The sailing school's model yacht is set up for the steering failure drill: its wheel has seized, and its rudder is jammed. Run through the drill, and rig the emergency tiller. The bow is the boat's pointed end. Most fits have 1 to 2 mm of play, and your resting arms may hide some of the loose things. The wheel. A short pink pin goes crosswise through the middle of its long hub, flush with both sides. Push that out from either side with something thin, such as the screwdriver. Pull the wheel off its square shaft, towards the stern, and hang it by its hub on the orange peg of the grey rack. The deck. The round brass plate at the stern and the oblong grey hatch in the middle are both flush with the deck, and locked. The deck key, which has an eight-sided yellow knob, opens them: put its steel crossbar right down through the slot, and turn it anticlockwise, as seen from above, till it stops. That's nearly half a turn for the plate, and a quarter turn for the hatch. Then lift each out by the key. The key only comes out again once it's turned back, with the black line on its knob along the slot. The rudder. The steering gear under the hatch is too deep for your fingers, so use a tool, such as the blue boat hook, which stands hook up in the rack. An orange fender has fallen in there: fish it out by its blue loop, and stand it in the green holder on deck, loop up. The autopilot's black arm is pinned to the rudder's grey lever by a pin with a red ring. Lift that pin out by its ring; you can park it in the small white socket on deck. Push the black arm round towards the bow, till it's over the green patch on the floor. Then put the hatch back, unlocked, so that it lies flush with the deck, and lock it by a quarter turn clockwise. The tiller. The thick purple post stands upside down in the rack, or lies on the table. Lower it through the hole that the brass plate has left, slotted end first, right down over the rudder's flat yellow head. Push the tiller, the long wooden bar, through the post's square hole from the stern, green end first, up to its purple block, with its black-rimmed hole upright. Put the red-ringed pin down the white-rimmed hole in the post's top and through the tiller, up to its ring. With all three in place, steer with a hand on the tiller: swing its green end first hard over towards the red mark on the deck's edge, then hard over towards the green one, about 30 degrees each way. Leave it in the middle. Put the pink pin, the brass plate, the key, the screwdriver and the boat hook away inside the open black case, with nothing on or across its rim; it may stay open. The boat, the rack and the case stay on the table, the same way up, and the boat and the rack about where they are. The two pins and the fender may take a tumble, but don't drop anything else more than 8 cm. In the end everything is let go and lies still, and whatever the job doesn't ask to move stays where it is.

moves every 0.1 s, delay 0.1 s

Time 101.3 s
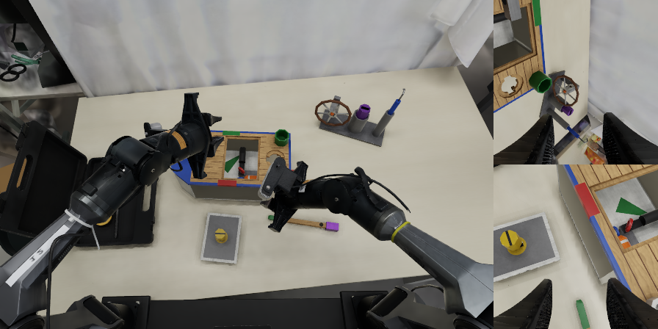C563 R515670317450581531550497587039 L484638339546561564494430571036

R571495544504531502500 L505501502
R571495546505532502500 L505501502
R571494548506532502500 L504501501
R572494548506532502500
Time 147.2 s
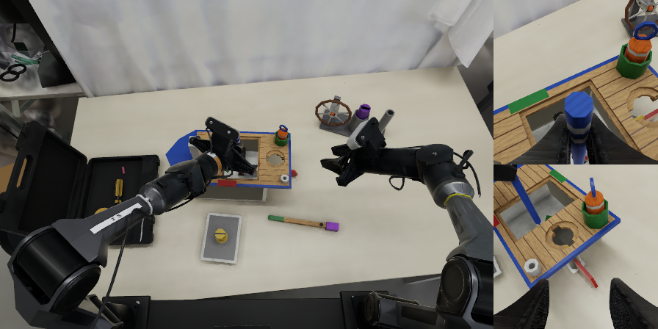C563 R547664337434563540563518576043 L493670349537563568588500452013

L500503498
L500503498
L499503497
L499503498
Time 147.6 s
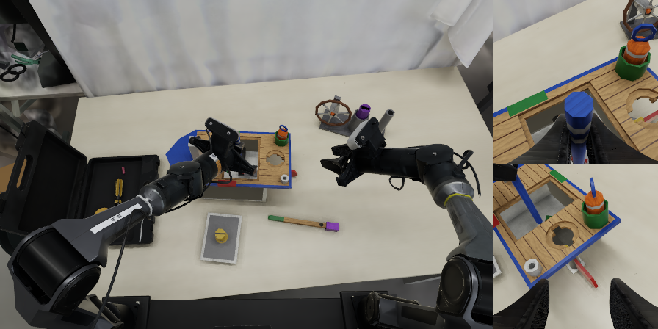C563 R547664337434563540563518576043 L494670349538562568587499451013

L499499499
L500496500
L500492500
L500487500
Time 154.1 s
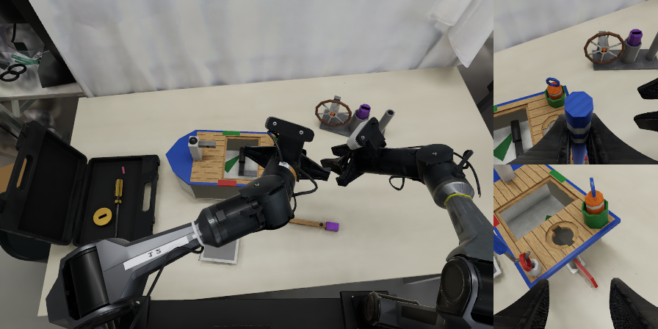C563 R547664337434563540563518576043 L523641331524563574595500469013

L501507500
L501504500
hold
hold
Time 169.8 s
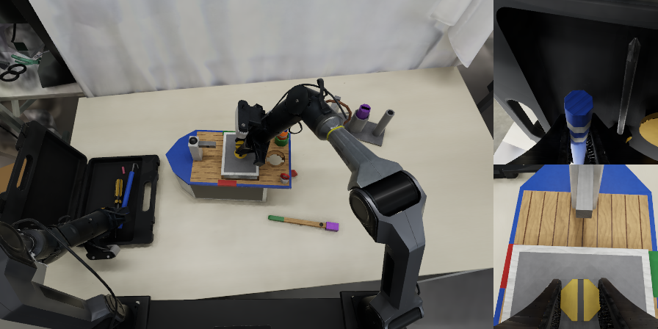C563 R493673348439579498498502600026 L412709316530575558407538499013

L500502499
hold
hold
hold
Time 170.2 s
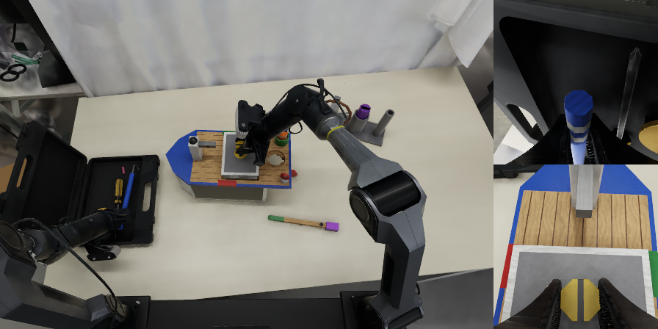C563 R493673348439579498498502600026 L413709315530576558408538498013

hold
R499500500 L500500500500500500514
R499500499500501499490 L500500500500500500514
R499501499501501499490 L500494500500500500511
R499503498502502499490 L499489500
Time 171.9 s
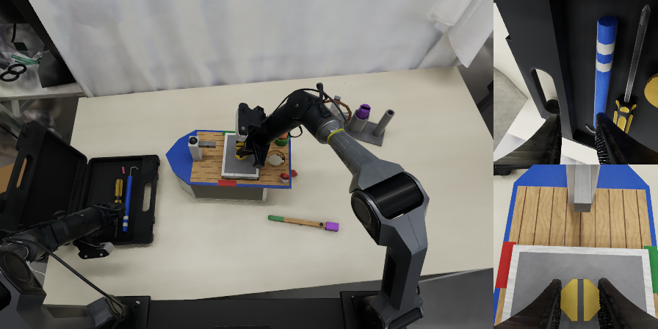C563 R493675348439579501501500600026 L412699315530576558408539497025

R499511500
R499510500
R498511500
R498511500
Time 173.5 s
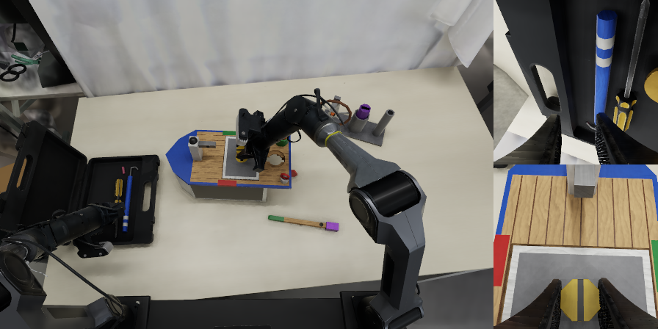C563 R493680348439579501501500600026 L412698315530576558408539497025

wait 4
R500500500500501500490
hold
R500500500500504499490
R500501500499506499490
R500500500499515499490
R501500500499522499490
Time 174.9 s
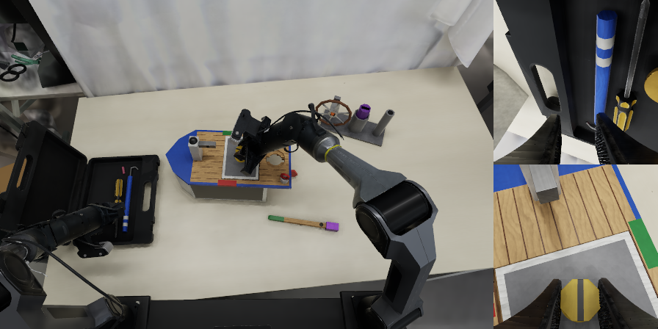C563 R492681349444580522538501593026 L412698315530576558408539497025

R503500502500539500490
R503500501500539500490
R504500501500537500490
R503500500500527501490
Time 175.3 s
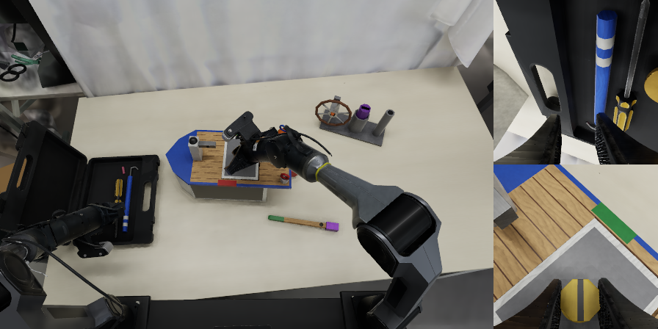C563 R492681350459580544574500568026 L412698315530576558408539497026

R504500500501529501490
R504500500500532500490
R504500501500538500490
R505500502500539499490
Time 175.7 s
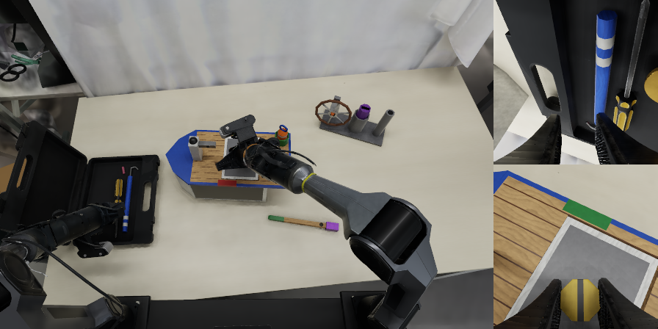C563 R493681351476580555592501539026 L412698315530576558408539497026

R505500501501540500490
R505500501501532500490
R505500501501525499490
R504500501501514499490
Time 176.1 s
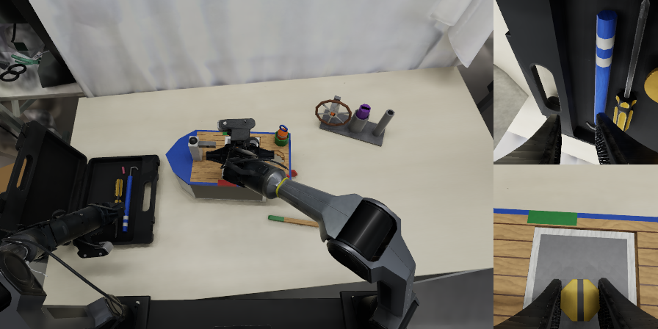C563 R494681351501580559600501497026 L412698315530576558408539497026

R503500501501507498490
R502500501501503498490
R502500501
hold
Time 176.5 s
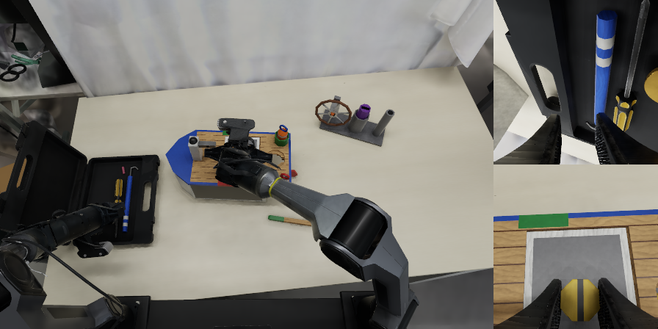C563 R494681351504580559600501492026 L412698315530576558408539497026

hold
hold
hold
hold
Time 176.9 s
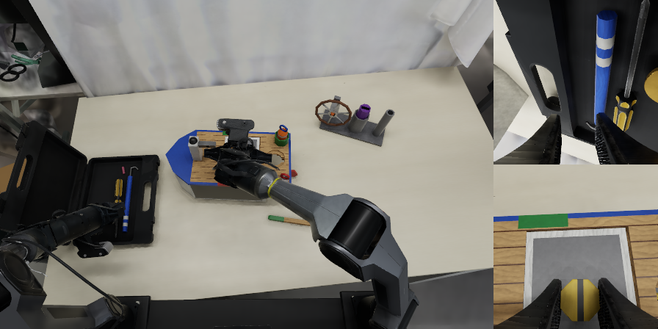C563 R494681351505580560600500491026 L412698315530576558408539497026

hold
hold
R501500501500500500518 L501495505502503505518
R501500501500500500518 L503490511505507509518
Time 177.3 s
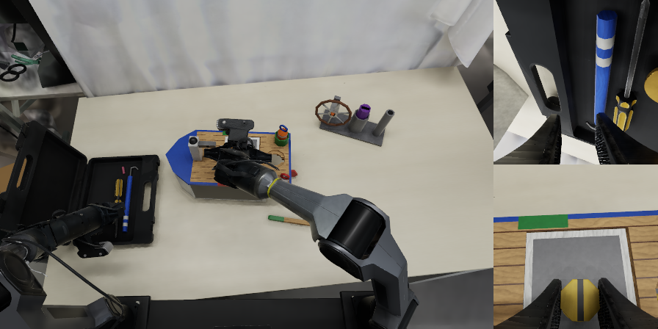C563 R494681351505580560600500491027 L412698315530576558408538498030

R501500500500500500514 L506476522512514519509
L507464532517520526500
R500493498 L511454536521522530500
R499489496 L514450536523522530500
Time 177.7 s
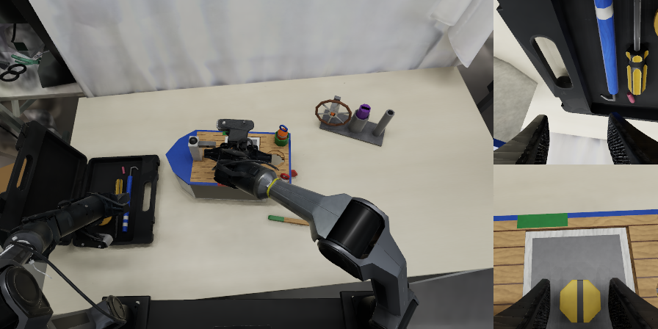C563 R494681351506580560600500491042 L415690322525573563403518518043

R501477492 L518448531523521528500
R501464489 L521446528523519527500
R511451496501500503500 L523443524523516524500
R522445504501500504500 L524442520523515522500
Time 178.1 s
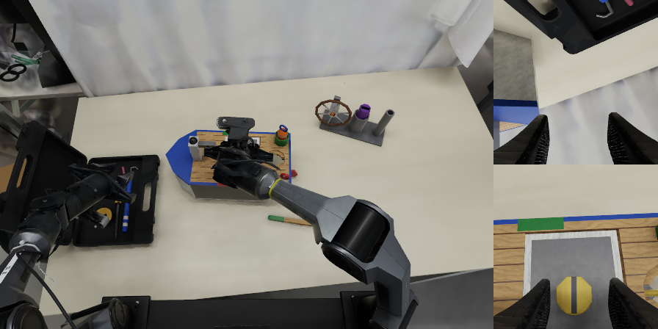C563 R495675350507580560600499491042 L421673333522563574411481542043

R536442512501500504500 L525441515523514520500
R547440519501500504500 L527441512523513520500
R553446520502500504500 L528445511523512521500
R554452520502499503500 L529449511522512523500
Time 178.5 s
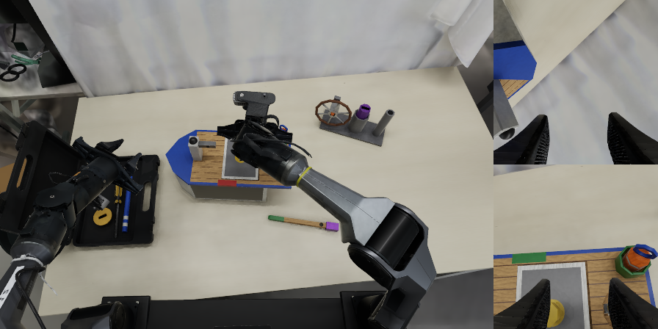C563 R506657355504579561599502490042 L431655338524549584428452549043

R553468522501500502500 L532459513521513528500
R551480524 L534467515520513532500
R552499528499502501500 L538481516519514540500
R552511532498503501500 L542493518517514545500
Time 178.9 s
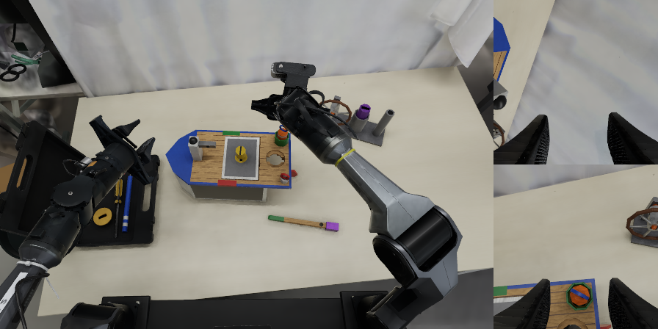C563 R525649363505579561599503488042 L444643342527538588456423547043

R554523534497504501500 L546503516517515550500
R556534534496505500500 L548507512517514552500
R558537531496505501500 L550510505516514553500
R560538528496505501500 L550511499516513554500
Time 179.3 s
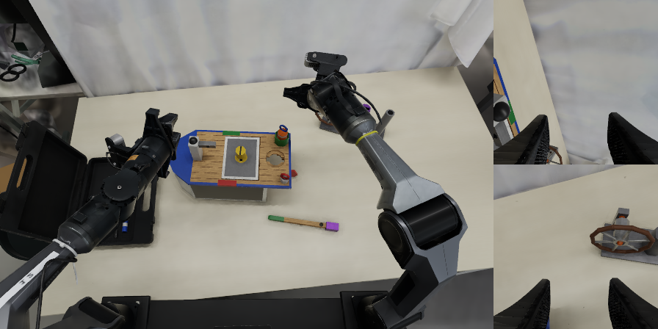C563 R544656375510581557598501480042 L460645346525538589513408536043

R562539523496505502500 L550512491515513554500
R564540519496506502500 L548513485514513553500
R563538514497506502500 L546513479514513553500
R562536510498506502500 L544513474514512553500
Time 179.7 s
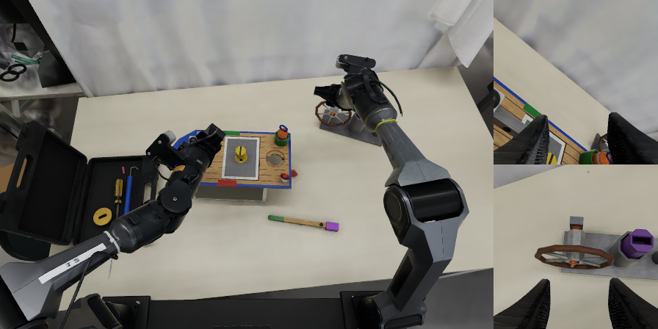C563 R566669383515585551596500472042 L479650343519540590569430516043

R551529507499505503500 L537515475513510549500
R540523505499504503500 L530517478513509544500
R522513503 L520523487511506535500
R510506503 L514527495510504528500
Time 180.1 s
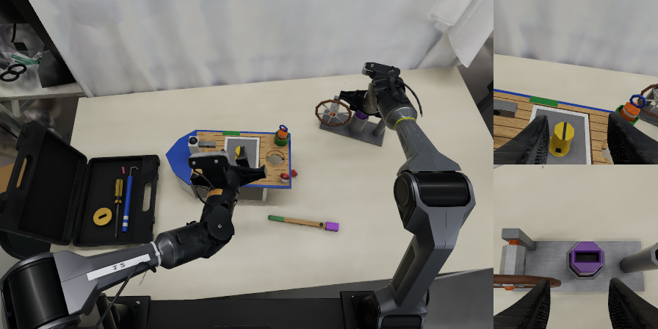C563 R585680385518587546594500465042 L493658334511539592598480496043

R502500503 L506533506508503519500
R499499503 L500538514506502512500
R499499503 L496537515504501507500
R499499502 L493534514502500503500
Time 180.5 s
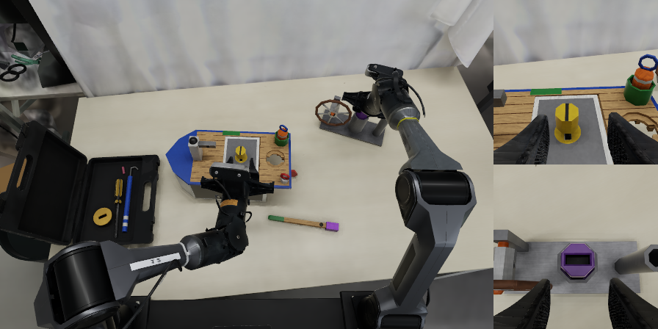C563 R585681386517587547594500465042 L495668336509537593600496491043

R499499502 L494521509
R499499502 L496512505
L498505503
L498502502
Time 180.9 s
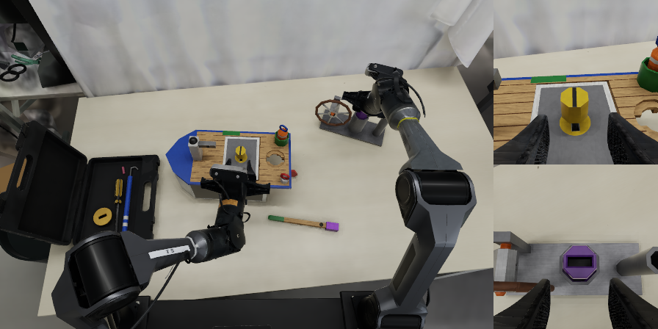C563 R585680386516586548594501466042 L494676339509537592600498491043

L497501501
L497501501
L497501501
L497500501
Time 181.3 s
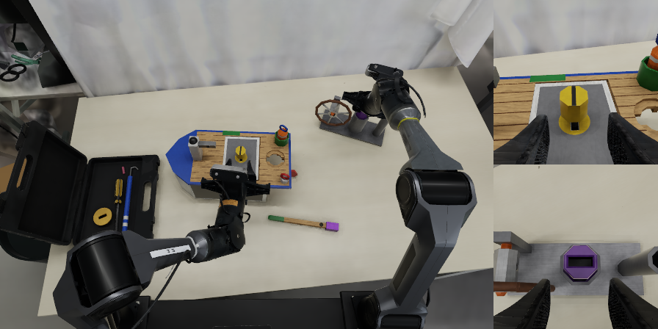C563 R585681386516586548594502466042 L494676339509537592600498491043

L498499501
L499499501
hold
hold
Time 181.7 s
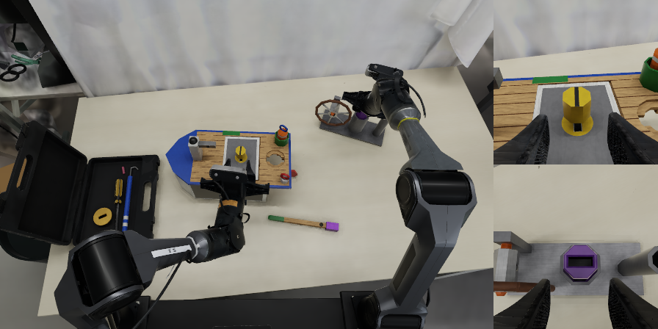C563 R585681386516586548594502466042 L493676339509536593600498491043

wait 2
R501502502 L500501503
R502505504 L501502507
R504513509499500500500 L502504516
R505522513 L505505523
R505526515497500500500 L508505525
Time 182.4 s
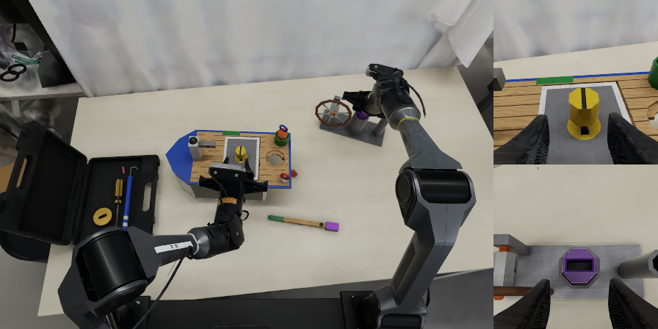C563 R586682387516586548594502466042 L492678342507535593600500493043

R505526515 L509505523
R505520513 L509503518
R504516510498500501500 L508502513
R503509507 L507500508
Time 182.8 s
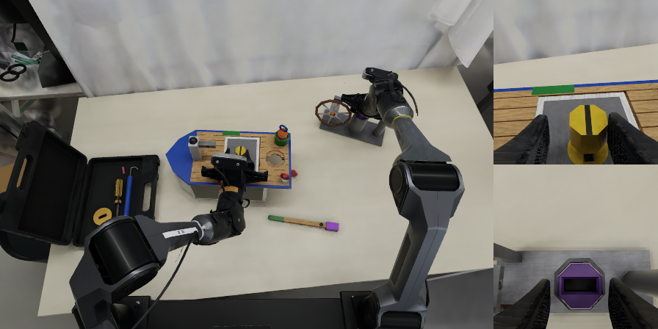C563 R587690391516588545594501466042 L492680349507535593600500493043

R502505505 L506499504
R500503502 L506498502
R500503501 L506498501
R500504500 L506498501
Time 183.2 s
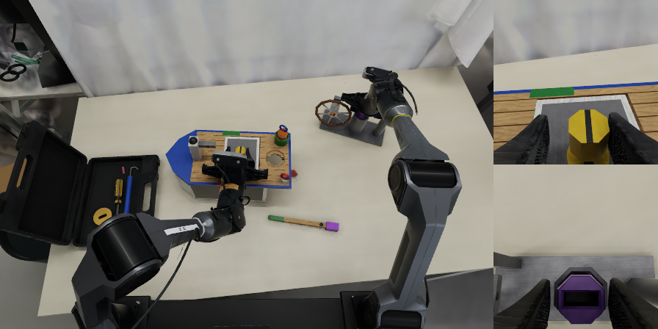C563 R587691393515588546594502466042 L492680351507535593600500493043

R500504500 L506498501
R500503500 L504498500
L502499500
R500500500500500500460 L501500500500501500460
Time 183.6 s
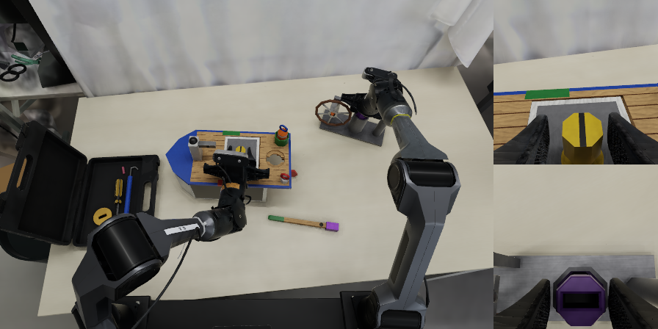C563 R587692393515588545594501466042 L494680351508536593600499492043

R500500500500500500460 L501499500501500500460
R500500500500500500469 L500499500501500500472
R500500500500500500469 L500499500500500500475
R500500500500500500469 L500499500500500500475
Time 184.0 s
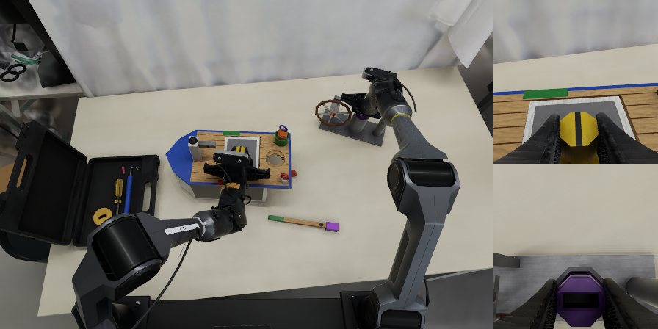C563 R588692393515588545594501466032 L494680351509536593600499491026

L500499500501500500475
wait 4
R500497500 L500500499
R500493500
R499484500 L500500499500498500490
R499476500 L500500499499497500490
R499469500 L500500499499497500490
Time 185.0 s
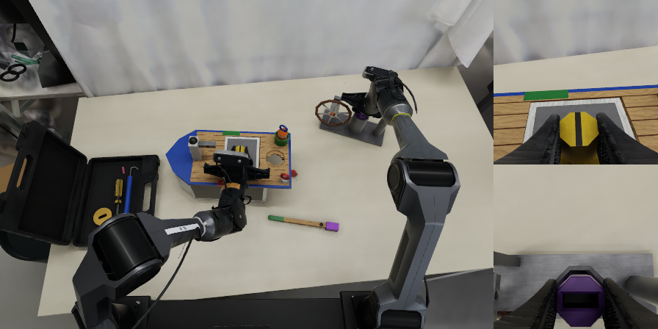C563 R587691393515589543594501465032 L494680351508535593600498492026

R499464500
R499460499
R499459499
R498460499 L501498499
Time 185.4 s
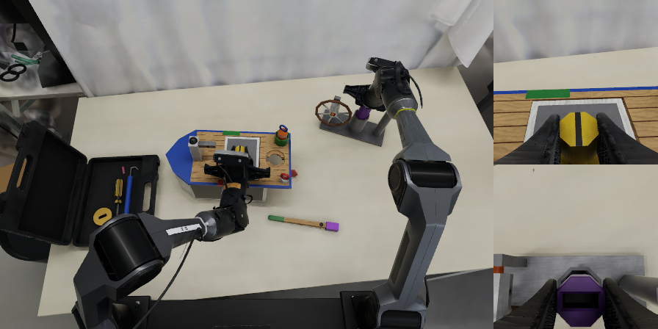C563 R588683393515589543594501465032 L494680351506536593600498494026

R498461499 L501496499
R498467500 L501493500
R498472499 L500489500
R498481500 L500485500
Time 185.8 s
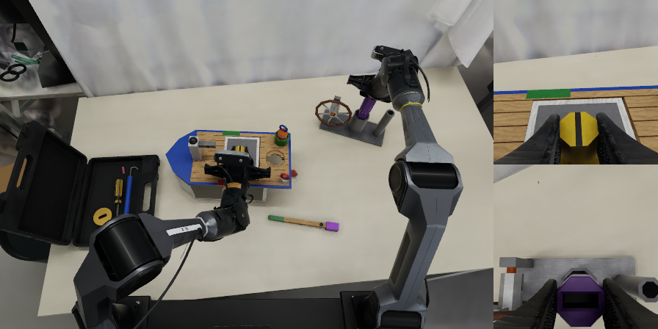C563 R588674393515589543594501465032 L494680351505536593600499495026

R498486500 L500482500
R499489501 L500483500
R499490501 L500486499
R498490501 L501491499
